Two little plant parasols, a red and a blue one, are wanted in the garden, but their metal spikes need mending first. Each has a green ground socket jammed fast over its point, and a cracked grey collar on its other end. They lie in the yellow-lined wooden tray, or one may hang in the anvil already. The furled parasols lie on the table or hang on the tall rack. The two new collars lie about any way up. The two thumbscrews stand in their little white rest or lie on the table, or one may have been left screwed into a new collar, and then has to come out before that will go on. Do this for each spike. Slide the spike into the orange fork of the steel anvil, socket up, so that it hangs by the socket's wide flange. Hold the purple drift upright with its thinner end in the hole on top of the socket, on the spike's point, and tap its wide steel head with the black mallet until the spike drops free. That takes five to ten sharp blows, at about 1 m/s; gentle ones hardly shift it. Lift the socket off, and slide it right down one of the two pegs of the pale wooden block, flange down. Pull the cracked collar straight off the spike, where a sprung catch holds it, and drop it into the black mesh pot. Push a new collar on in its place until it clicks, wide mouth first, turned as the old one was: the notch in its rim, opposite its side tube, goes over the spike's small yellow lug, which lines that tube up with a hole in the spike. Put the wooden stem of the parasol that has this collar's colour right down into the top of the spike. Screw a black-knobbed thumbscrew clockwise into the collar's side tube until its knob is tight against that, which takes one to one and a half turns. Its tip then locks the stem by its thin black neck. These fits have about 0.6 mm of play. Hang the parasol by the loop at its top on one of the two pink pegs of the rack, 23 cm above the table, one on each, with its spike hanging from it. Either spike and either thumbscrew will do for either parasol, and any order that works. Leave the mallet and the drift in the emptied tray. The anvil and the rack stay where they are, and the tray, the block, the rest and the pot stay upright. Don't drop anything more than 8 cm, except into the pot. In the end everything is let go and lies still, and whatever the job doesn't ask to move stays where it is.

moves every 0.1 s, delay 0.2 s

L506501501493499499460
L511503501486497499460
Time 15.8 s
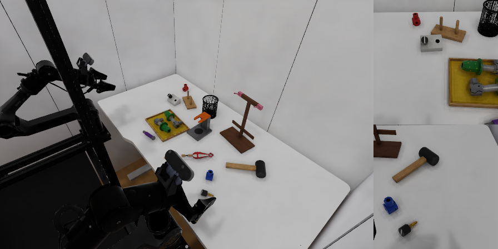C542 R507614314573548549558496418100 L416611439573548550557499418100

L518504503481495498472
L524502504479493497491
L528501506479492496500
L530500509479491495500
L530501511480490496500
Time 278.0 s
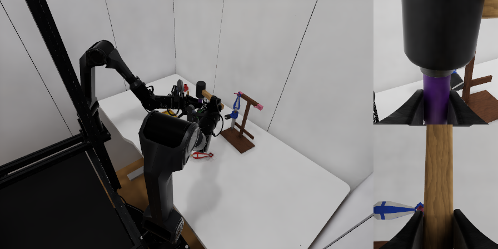C542 R530613404536498593497400499022 L517630426599512512512499401017

R496569490474499500490
R497569490474499500490
R497569491474498500490
R496569491474499500490
R497569490474499500490
R496569490474499500490
R500516500493501502490
R500414501529503506490
R496369491546502509490
R498389490540501507490
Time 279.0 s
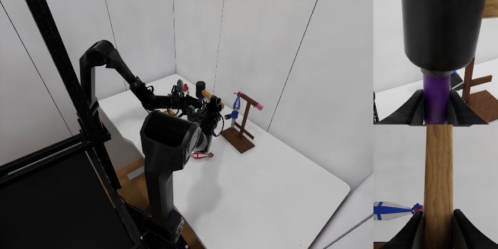C542 R530611404536496593495400498022 L517630426599512512512500401017

R500427490527500504490
R501474495511500502490
hold
R500502503
R500502503
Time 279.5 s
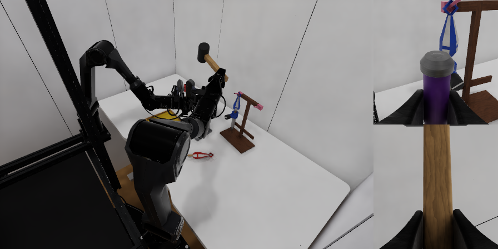C542 R530580402539464585501408461022 L517630426599512512512499401017

R501502502
R501501502
hold
hold
R500498500
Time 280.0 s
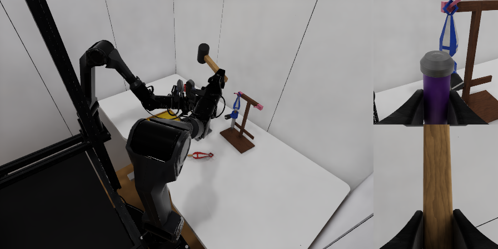C542 R530581403539465585501408462022 L517630426599512512512499401017

R500498500
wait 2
R503553509480500497490
R503655508445498493490
R502646505448498494490
R499605498462498496490
R494594486465495497490
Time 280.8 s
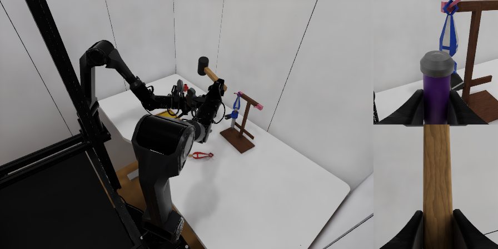C542 R531592405539476589500404473022 L517630426599512512512499401017

R494577486471496496490
R495571486473497497490
R495569487474498498490
R495569487474498499490
R495569487473498499490
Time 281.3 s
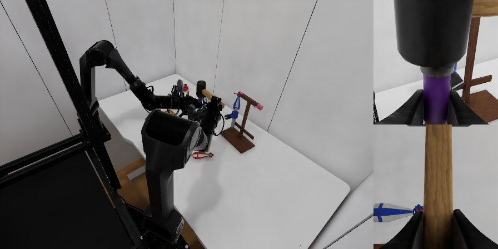C542 R531613405536497593497400498022 L517630426599512512512500401017

R495569487473498499490
R495569486473499499490
R495569486473499499490
R494569487473498499490
R498516497492501501490
R498414497528503505490
R495368487545503508490
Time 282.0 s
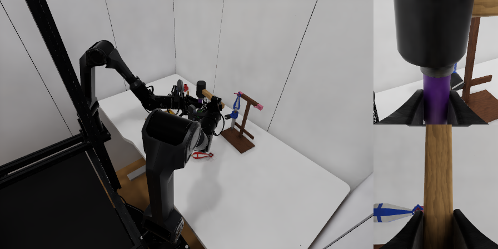C542 R531613405535497593496400498022 L517630426599512512512500401017

R496388486539502506490
R498428486526501502490
R499476491510500500490
R499502498
R499505500
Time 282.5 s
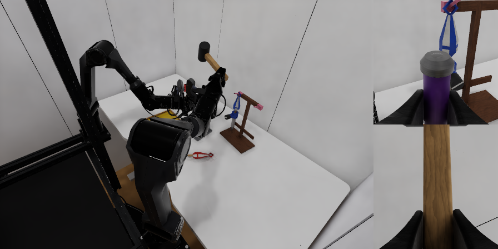C542 R530580403539464585501408460022 L517630426599512512512499401017

R499505500
R499505500
R499504500
R499503500
hold
hold
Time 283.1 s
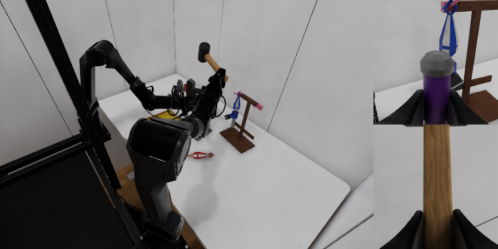C542 R530580403539465585502408461022 L517630426599512512512499401017

hold
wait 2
R503553509480501497490
R503654508445498493490
R502644506448498494490
R498654489444496496490
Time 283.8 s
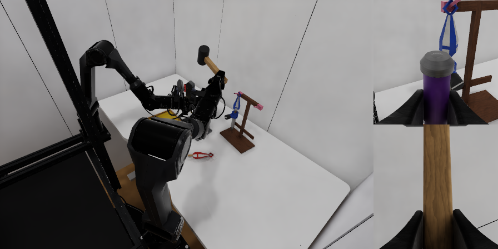C542 R530583403539467586501407463022 L517630426599512512512499401017

R497589487467497498490
R498569488473498498490
R498566489474499500490
R498567489474499500490
R498567489474499500490
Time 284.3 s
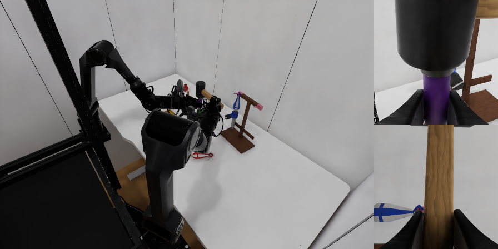C542 R530613405535497594495400498023 L517630426599512512512500401017

R498567489474499501490
R498567489474499501490
R498567489474500501490
R498567489474500501490
R497567489474500501490
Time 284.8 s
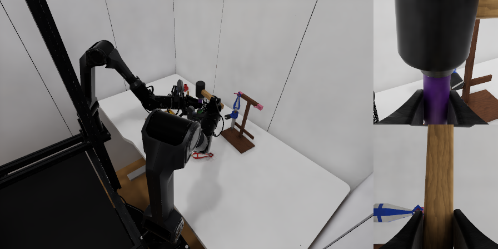C542 R530613405535496594494400498023 L517630426599512512512500401017

R501514499493502503490
R501413500528504507490
R497367489545503510490
R499388488539502508490
R501426488526501504490
R501472493510501502490
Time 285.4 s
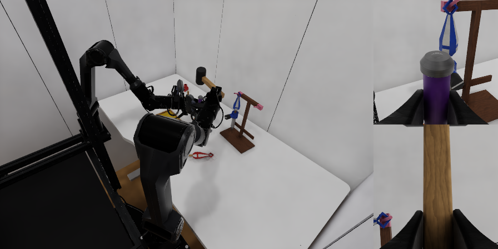C542 R529594405538479590500403477022 L517630426599512512512499401017

R501497500
hold
hold
hold
R501498500
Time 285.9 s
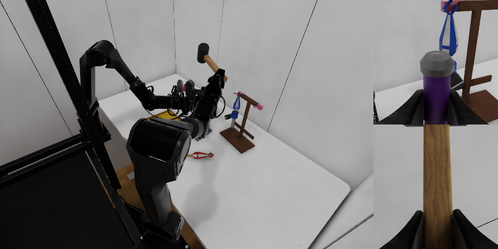C542 R529581403539465585501408462022 L517630426599512512512499401017

R500497500
R500496499
R500496499
R500497499
R500498500
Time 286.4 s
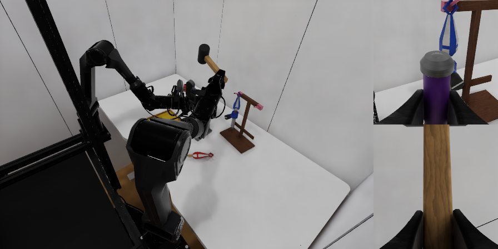C542 R530582403539466585502407463022 L517630426599512512512499401017

hold
hold
R503554509481500497490
R503655508445498494490
R502647506448498495490
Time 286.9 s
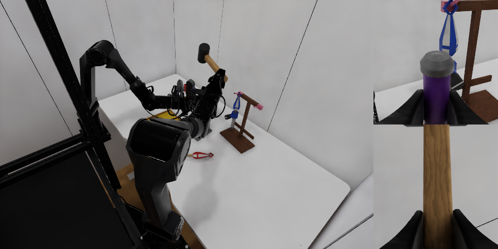C542 R530581403539466585502407462022 L517630426599512512512499401017

R500609500462498498490
R495600487465495499490
R495579487472496498490
R496574487474497499490
R496572487474498500490
